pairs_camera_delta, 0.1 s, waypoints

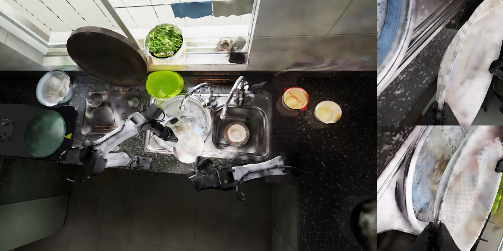R 51 160 1014, -41 -40 82, -56 -60 -57, 5. L -66 74 1056, 77 52 36, 37 9 -93, 5. Camera 1155, -17 -21 -96

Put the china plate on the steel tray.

R: position x=+4 y=+0 z=+3 rotation rx=-0.1 ry=+1.1 rz=-0.7 grip=+30 | L: position x=+1 y=+0 z=+0 rotation rx=+0.7 ry=+0.0 rz=+0.4 grip=-5
